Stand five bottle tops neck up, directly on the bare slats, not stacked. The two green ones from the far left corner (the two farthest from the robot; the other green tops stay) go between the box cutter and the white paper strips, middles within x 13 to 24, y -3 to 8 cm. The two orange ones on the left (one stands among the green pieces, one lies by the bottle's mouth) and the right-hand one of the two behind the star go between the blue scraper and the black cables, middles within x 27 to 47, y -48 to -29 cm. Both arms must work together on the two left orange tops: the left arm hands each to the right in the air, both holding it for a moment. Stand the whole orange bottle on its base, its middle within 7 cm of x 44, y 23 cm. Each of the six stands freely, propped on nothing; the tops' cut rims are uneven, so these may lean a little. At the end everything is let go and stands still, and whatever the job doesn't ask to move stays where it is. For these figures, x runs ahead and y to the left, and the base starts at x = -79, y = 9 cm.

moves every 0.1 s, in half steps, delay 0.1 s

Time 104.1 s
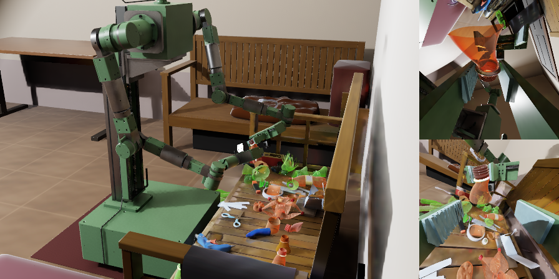C520 R544673672550515585579452462074e429646632 L543666683438505421565446446030e513637764 E500545

R487496511501494496500e497500499
hold
hold
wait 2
R505502509498502501500
R510504518
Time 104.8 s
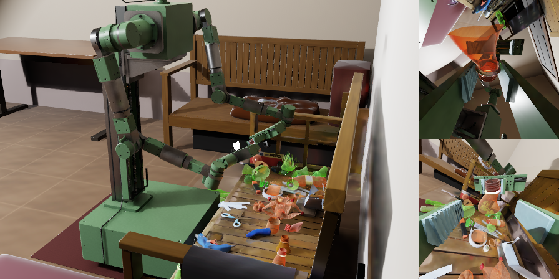C520 R542672675547513587579449465074e429646631 L543666683438505421565446446030e513637764 E500545

R509506520498502501500
R508504518496502501500
R508504516
R506502511
R506500511
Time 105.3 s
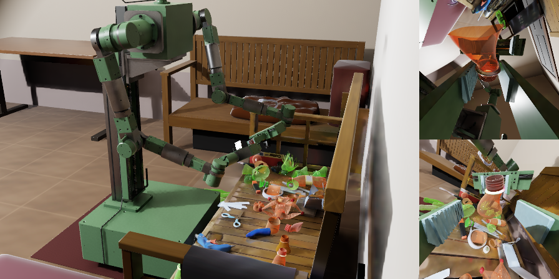C520 R544673679548515586579449466074e429645633 L543666683438505421565446446030e513637764 E500545

R506502511
R506502511
R505502509
R505502509
R505502509
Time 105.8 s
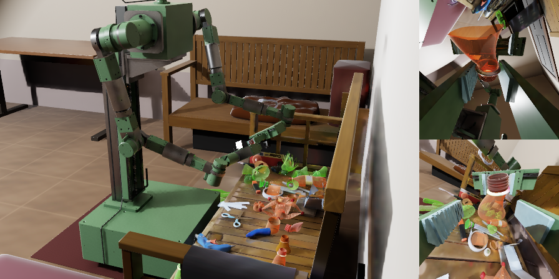C520 R545674682548515586579449465074e430645635 L543666683438505421565446446030e513637764 E500545

R505500509
R504500507
R504502507
R505502509
R505500509
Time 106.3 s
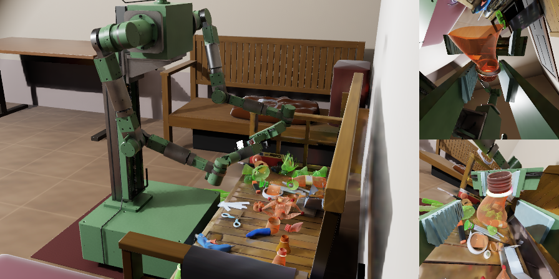C520 R546674684548515586579449465074e431645636 L543666683438505421565446446030e513637764 E500545

R504502507
R504502507
R504500507
R502500506
R501500504500502500495
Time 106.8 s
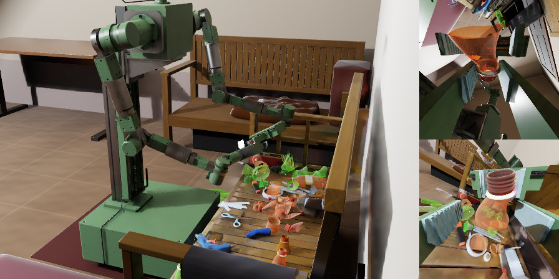C520 R547674686548515586579449465074e432645637 L543666683438505421565446446030e513637764 E500545

R501502502500502500495
R500502500500500500492
R500500500500500500492
R500500500500500500492
R500500500500500500492
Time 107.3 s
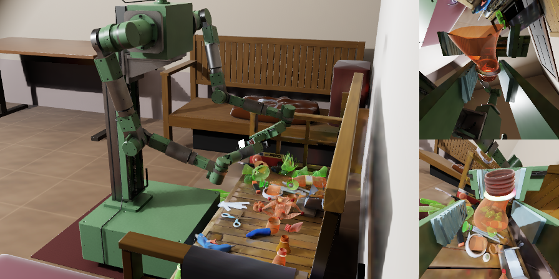C520 R548674686548515586578449465062e432644637 L543666683438505421565446446030e513637764 E500545

R500500500500500500492
R500500500500500500492
R500500500500500500492
R500500500500500500492
R500500500500500500492
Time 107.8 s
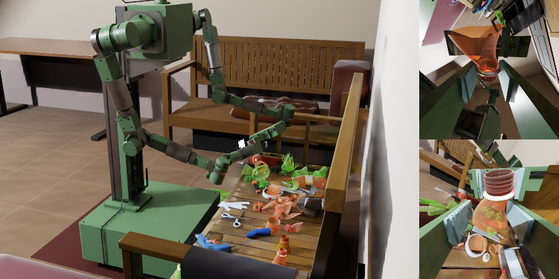C520 R548674686549515586578449465048e432644637 L543666683438505422565447446030e513637764 E500545

R500500500500500500492
R500500500500500500492
R500500500500500500492
R500500500500500500495
R500500500500500500506
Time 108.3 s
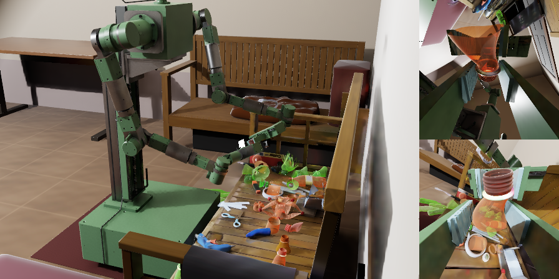C520 R548674686549515586578448465044e432644637 L543666683438505422565447446030e513637764 E500545

hold
hold
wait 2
L499500498500500500517
L500500500500500500517
L500500500500500500506
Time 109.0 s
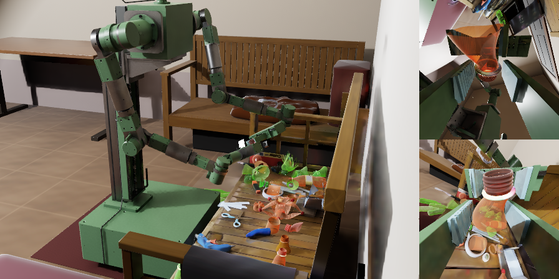C520 R548674686549515586578449465044e432644637 L543665683438505422565446446043e513637764 E500545

hold
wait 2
L501476521
L501450540
L501446534
L501446521
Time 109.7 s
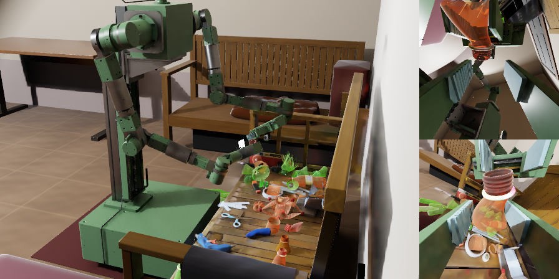C520 R548674686549515586578449465044e432644637 L544658688438505422564446446047e511638765 E500545

L501446515e493510523
L501446515e496512533
L499472511
L499494503
hold
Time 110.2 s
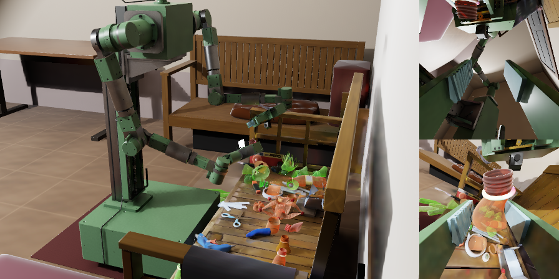C520 R548674686549515586578449465044e432644637 L544646691438505422564445446047e509639768 E500545

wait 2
R508506487501506502500e499500498
R529522450504520511500e497500497
R552544400508540523500e494502496
R564566349510558530500e492502494
R557588309514570533500e489502493
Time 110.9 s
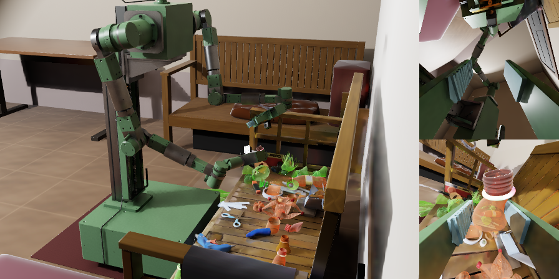C520 R556680671564518575574460446044e432644637 L544646691438505422564445446047e509640768 E500545

R536602278517578537500e487502492
R506612259519582538500e486502490
R474614264521580535500e485502488
R446608280519576531500e486502490
R432592314515564525500e487502492
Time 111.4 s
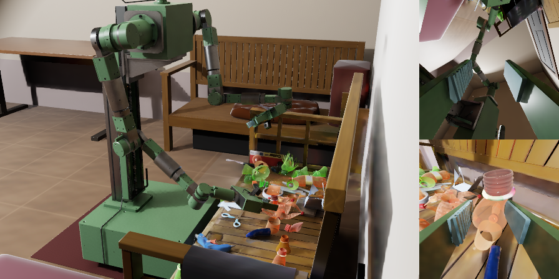C520 R559708611591537520524492403044e429645634 L544646691438505422564445446047e509640768 E500545

R436570361510550518500e491502492
R458542421508530510500e494500496
R484516472503510503500e499500498
R496502495
hold
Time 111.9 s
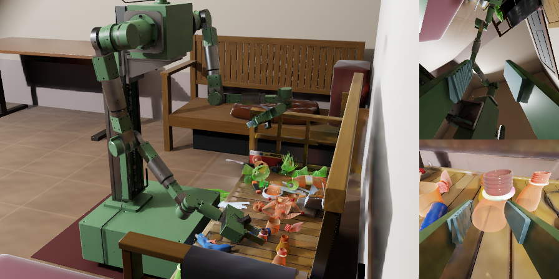C520 R548722584588548494493500400044e427645633 L544646691438505422564445446047e509640768 E500545

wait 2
R500512500
R500524500
R502528499
R502528499
R502520499
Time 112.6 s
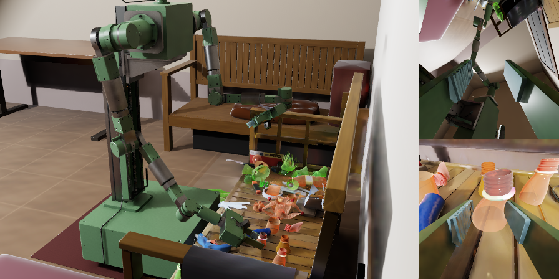C520 R547727585588548494493500400044e429645632 L544646691438505422564445446047e509640768 E500545

R502516499
R502508499
hold
R499500498500500500524
R497500499500500500524
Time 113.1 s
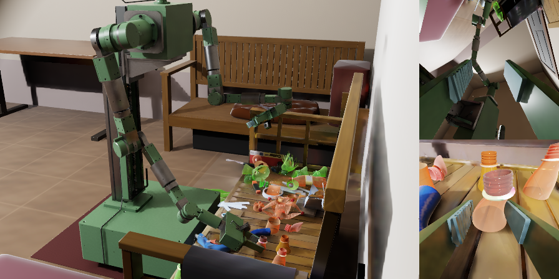C520 R547730585588548494493501400051e431645631 L544646691438505422564445446047e509640768 E500545

R500500500500500500511
hold
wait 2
R498470501
R500440500
R488430502
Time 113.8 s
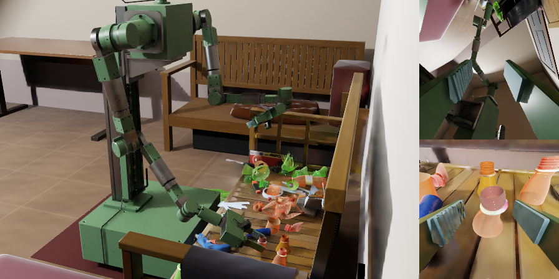C520 R548724584588547494493502400068e428645632 L544646691438505422564445446047e509640768 E500545

R482422502
R476420504
R475420502
R479418501
R479418501
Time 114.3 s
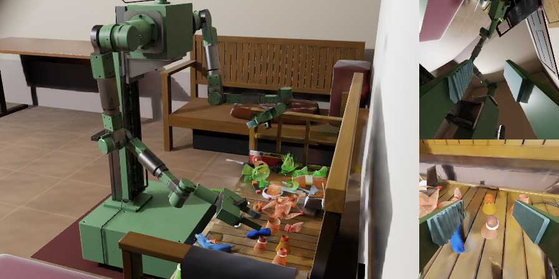C520 R544703585588547494493502400068e415645636 L544646691438505422564445446047e509640768 E500545

R487454500
R496492501
hold
hold
hold
